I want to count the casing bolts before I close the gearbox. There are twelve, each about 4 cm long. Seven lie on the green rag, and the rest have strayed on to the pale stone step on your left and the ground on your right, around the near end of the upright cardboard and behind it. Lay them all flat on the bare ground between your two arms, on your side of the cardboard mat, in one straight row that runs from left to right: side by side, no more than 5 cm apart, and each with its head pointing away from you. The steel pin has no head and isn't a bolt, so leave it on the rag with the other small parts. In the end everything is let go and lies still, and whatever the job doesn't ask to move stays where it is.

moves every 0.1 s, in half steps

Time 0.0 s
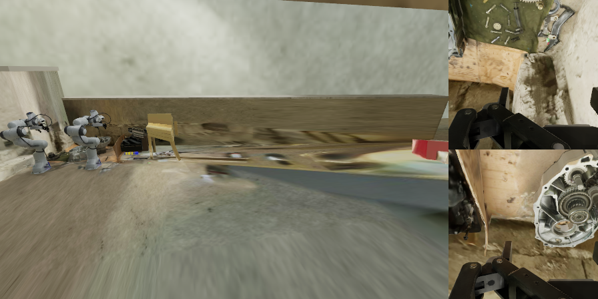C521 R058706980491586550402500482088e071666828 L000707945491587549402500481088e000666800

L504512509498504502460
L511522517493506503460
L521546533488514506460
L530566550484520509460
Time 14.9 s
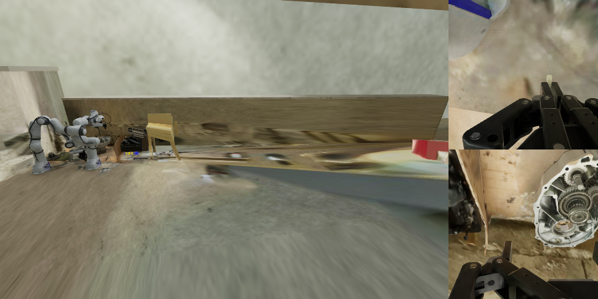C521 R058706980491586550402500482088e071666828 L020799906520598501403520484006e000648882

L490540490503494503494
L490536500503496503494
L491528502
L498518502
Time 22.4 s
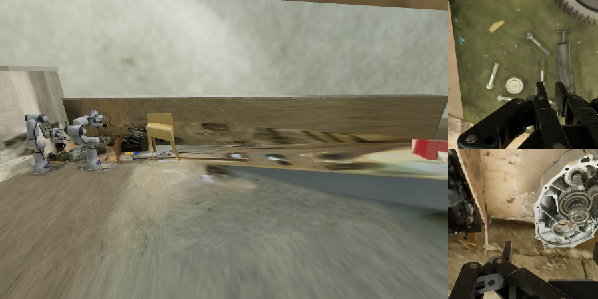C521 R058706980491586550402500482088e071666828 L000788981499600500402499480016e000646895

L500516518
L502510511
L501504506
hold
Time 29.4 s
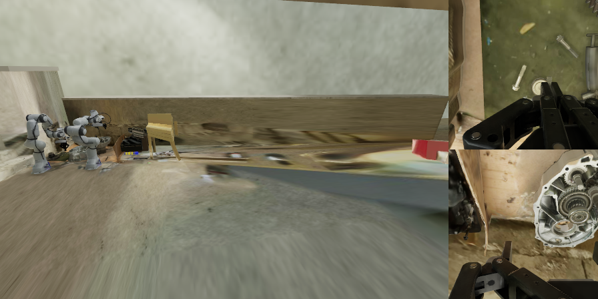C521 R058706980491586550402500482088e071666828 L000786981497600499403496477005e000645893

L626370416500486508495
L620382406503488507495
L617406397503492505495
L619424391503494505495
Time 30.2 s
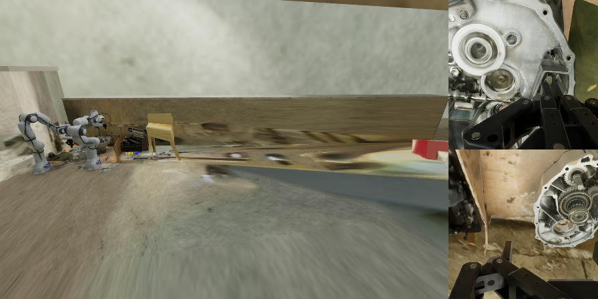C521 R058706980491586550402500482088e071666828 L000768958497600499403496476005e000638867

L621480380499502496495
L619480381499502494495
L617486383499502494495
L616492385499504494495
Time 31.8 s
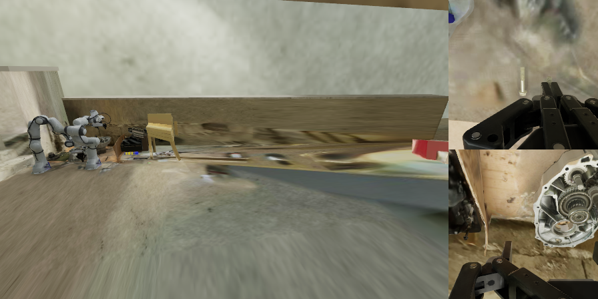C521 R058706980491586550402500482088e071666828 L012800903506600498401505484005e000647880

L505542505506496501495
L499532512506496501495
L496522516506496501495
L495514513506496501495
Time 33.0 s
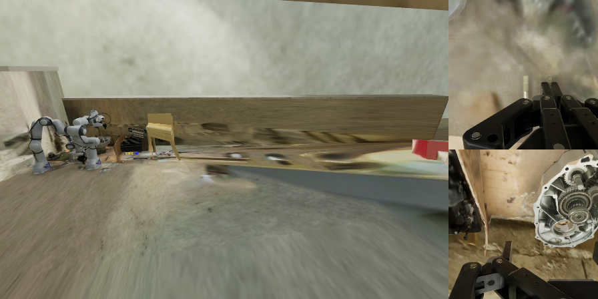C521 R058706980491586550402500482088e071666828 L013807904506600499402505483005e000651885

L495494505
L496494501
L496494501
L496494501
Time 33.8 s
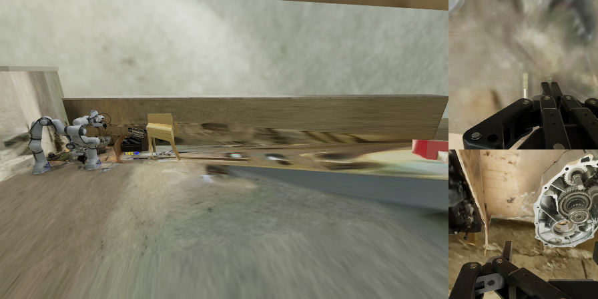C521 R058706980491586550402500482088e071666828 L013807905505600501402505482005e000651884

L498496500
L496498499
L497500497
L497500497
L497500497
L497500497
L497500497
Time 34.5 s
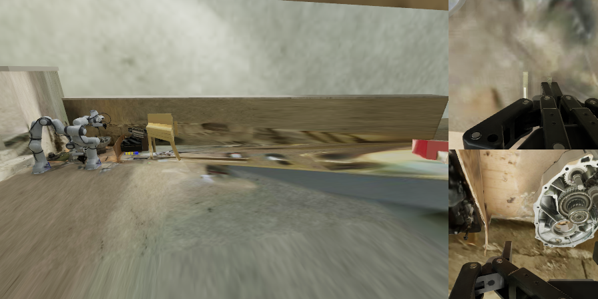C521 R058706980491586550402500482088e071666828 L013806905504600501402504482005e000650884

hold
hold
hold
hold
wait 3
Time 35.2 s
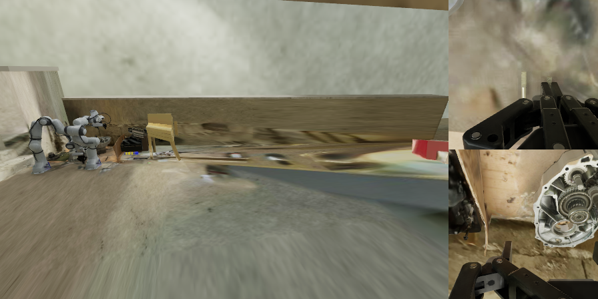C521 R058706980491586550402500482088e071666828 L012806905504600501402504482005e000650884

L500502498500500498514
L500502498500500498512
L502502498500500498512
L502500500
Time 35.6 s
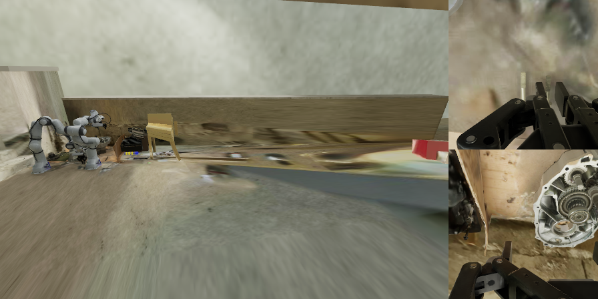C521 R058706980491586550402500482088e071666828 L012806904505600501402505482017e000650884

L502484500
L502470500
L496438507500504500500
L489414514500506502500
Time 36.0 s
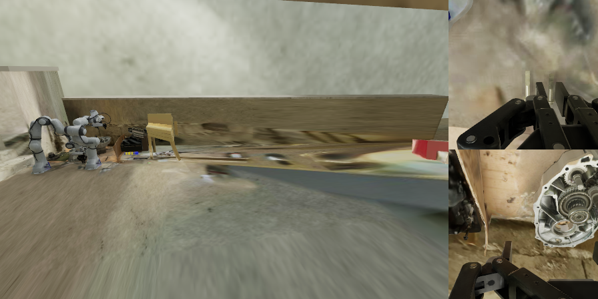C521 R058706980491586550402500482088e071666828 L013803904506600501402506483017e000648882

L469388546497526503500
L450374575497544503500
L431370595497558503500
L420370599497564503500
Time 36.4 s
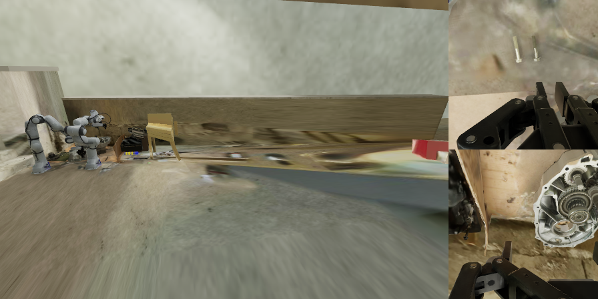C521 R058706980491586550402500482088e071666828 L007785916503600501400503504017e000642874

L413384593496566501508
L413394587496568501508
L406418588494570501508
L403438587492572498500
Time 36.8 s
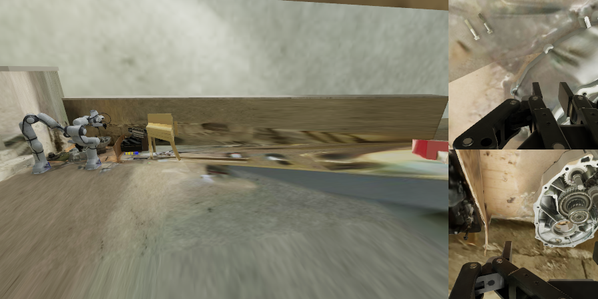C521 R058706980491586550402500482088e071666828 L000770931501600501407500537025e000639866

L394462587492572498500
L390478588490572498500
L383490584492572498500
L375498583493572496500
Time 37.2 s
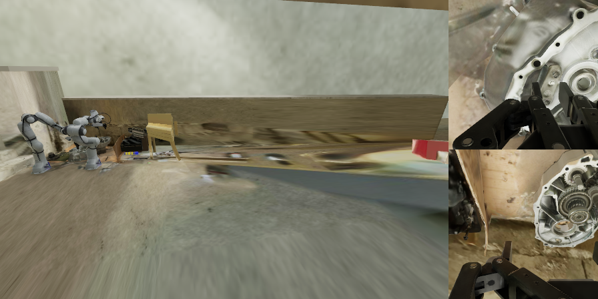C521 R058706980491586550402500482088e071666828 L000766945500600498426502567026e000638865

L367500581495574497500
L360500577496574499500
L353500571498574500500
L352498567500574500500
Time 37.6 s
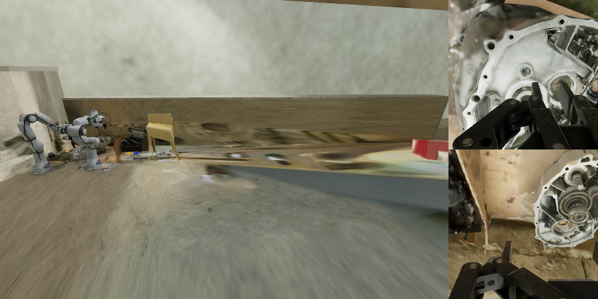C521 R058706980491586550402500482088e071666828 L000767957501600497455503589026e000638867

L350500558500576498500
L349500552500576498500
L351512544500576498500
L353524541502574498500
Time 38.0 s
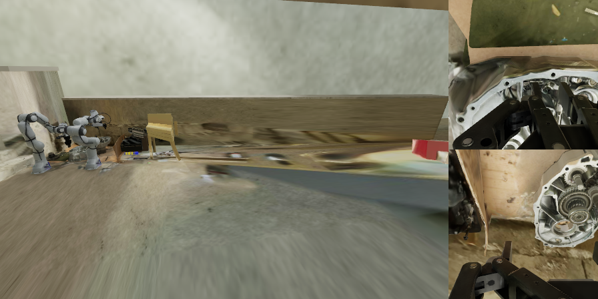C521 R058706980491586550402500482088e071666828 L000768964501600497490503599026e000638868

L359550534502574498500
L362572532504574501500
L373588525502570502500
L382596523502564502500
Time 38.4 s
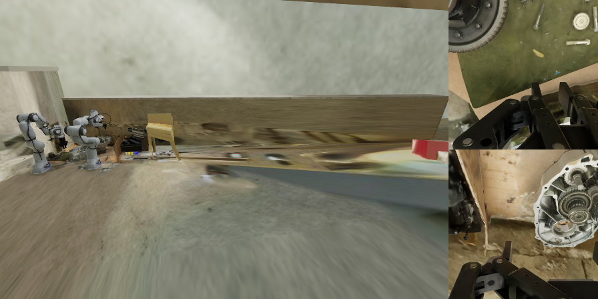C521 R058706980491586550402500482088e071666828 L000775966501600499525500597026e000639872

L401590519501554504500
L416582518502546502500
L439568517500532500500
L455558517500522500500
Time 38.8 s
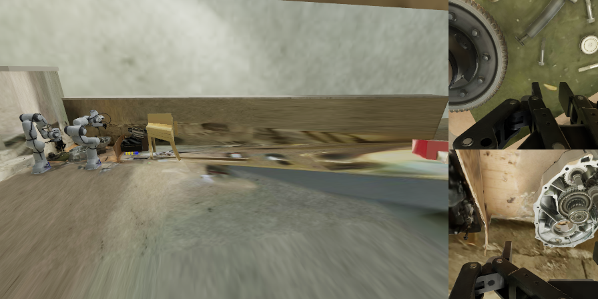C521 R058706980491586550402500482088e071666828 L000785966500600500545500589026e000641881

L469544518500514500500
L478534518500508500500
L483524519
L485516519
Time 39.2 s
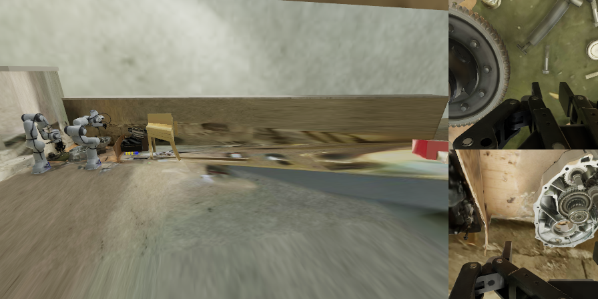C521 R058706980491586550402500482088e071666828 L000789966499600500548500588026e000642884

L485512519
L487510520
L487510520
L487510520
L486512517
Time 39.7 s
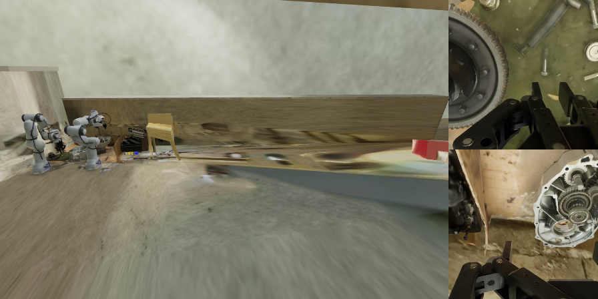C521 R058706980491586550402500482088e071666828 L000789967500600500549500587026e000642885

L489510514
L494508509
L499504504
hold
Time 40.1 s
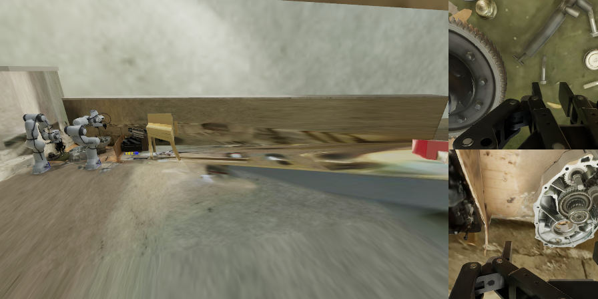C521 R058706980491586550402500482088e071666828 L000791969499600500549501587026e000643888

L504496499
L503496497
L503494497
L501494496
L503494497
L503496497
L503496497
L503496497
L503496497
L503496497
L503496497
L503496497
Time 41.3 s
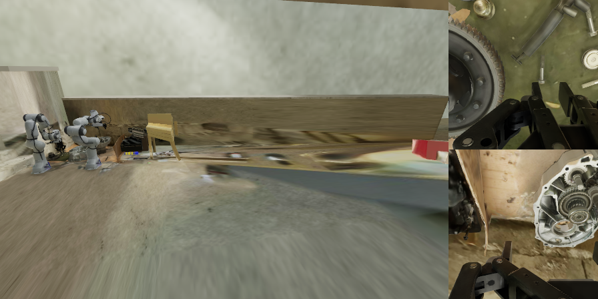C521 R058706980491586550402500482088e071666828 L000791969500600500550500587026e000643888

L501498494
L501500494
L501500496
hold
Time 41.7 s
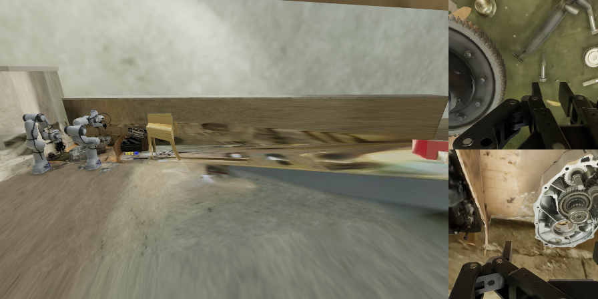C521 R058706980491586550402500482088e071666828 L000790969500600500549500587026e000643888

hold
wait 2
L495520505
L490538508498500502500
L488540508
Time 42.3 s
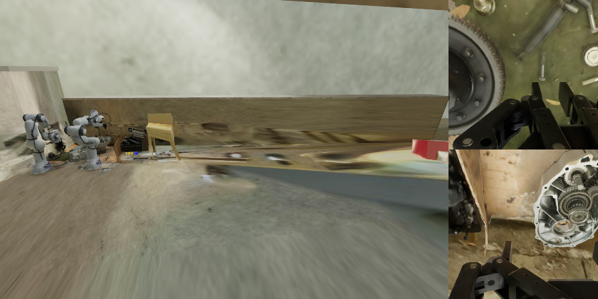C521 R058706980491586550402500482088e071666828 L000791968501600500549499587026e000643888

L484552509
L483556513495500505500
L484552515495500505500
L486546515
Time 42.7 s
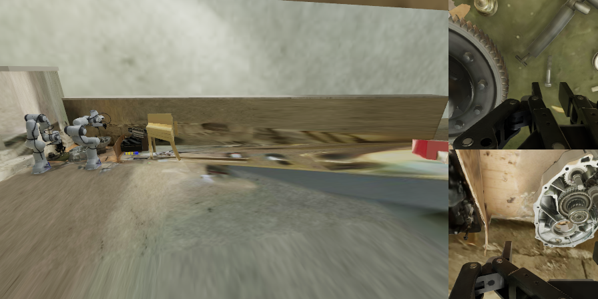C521 R058706980491586550402500482088e071666828 L000796968501600499549500587026e000644892

L488540518
L490534518
L490530518
L490526516
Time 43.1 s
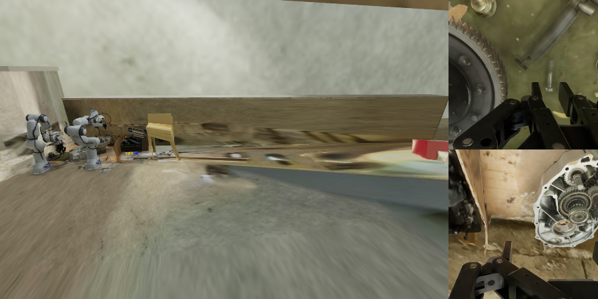C521 R058706980491586550402500482088e071666828 L000798968500600499549501587026e000646895

L490524516
L490522516
L490522516
L490522516
L490522516
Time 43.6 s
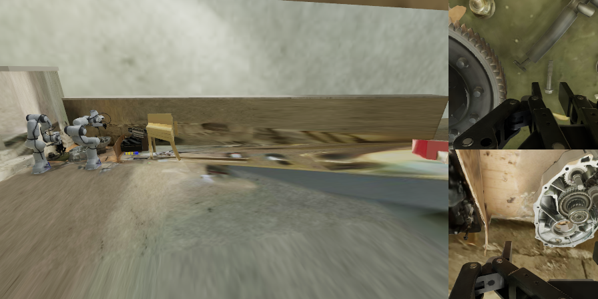C521 R058706980491586550402500482088e071666828 L000799968500600499549501587026e000646896

L493522513
L494520509
L497514505
L500506502
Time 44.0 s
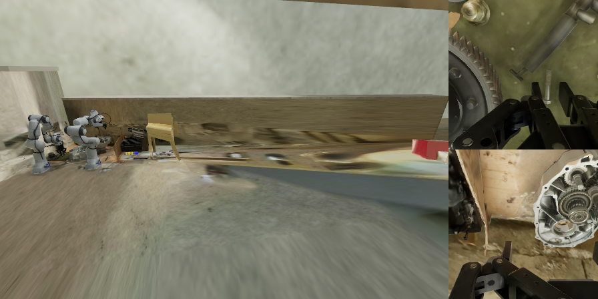C521 R058706980491586550402500482088e071666828 L000802970499600498549503587026e000648900

L500500500
L500498498
L500498498
L500500498
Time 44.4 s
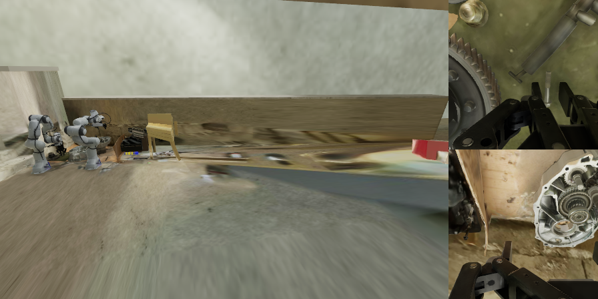C521 R058706980491586550402500482088e071666828 L000803970499600498549503587026e000649901

L501502496
L501504496
L501504496
L501506496
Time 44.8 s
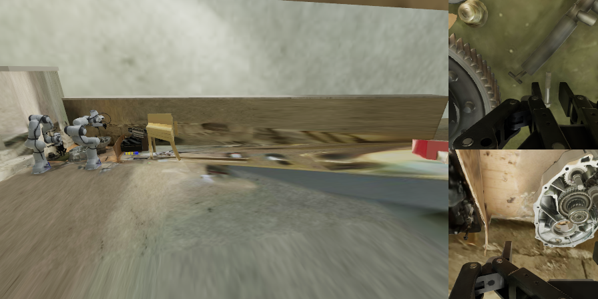C521 R058706980491586550402500482088e071666828 L000803970499600498549502587026e000649901

L501506496
L501506496
L501506496
L501504496
L501504496
L501504496
L501504496
L501504496
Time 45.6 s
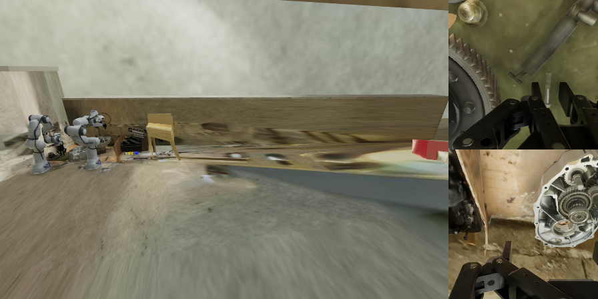C521 R058706980491586550402500482088e071666828 L000803970499600498549502587026e000649901

L501504496500500500474
L501502496500502500474
L501504496500502500476
L498504491500500500493
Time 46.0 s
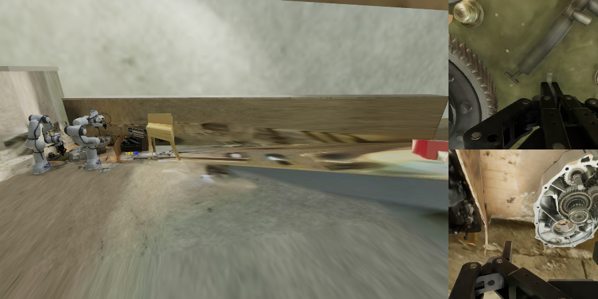C521 R058706980491586550402500482088e071666828 L000803971499600499550501587005e000649901

L496504491498500500495
L496506491498500500495
L496506491498500500495
L496506491
L498490491
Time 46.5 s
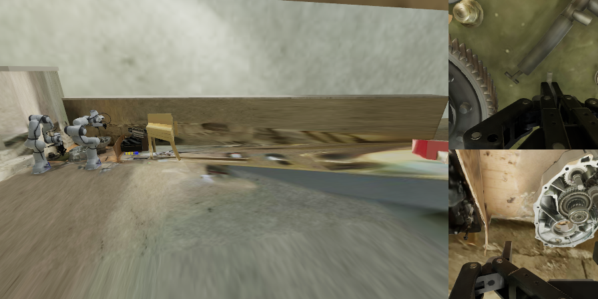C521 R058706980491586550402500482088e071666828 L000803971500600499550501587005e000649901

L498472491
L504440493498496502495
L509410496498494502495
L547378509497476503495
L586358517499460504495
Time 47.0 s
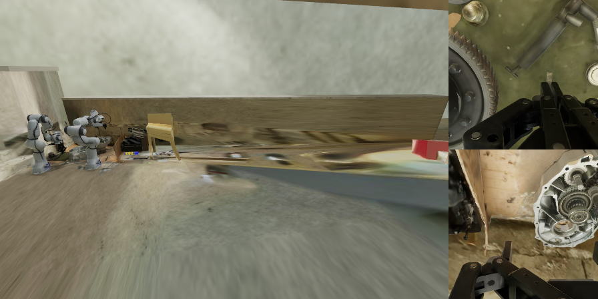C521 R058706980491586550402500482088e071666828 L000796973498600497545503589005e000646896

L617352516499448504495
L629356511499442506495
L631370499499438506495
L631382491498436508495
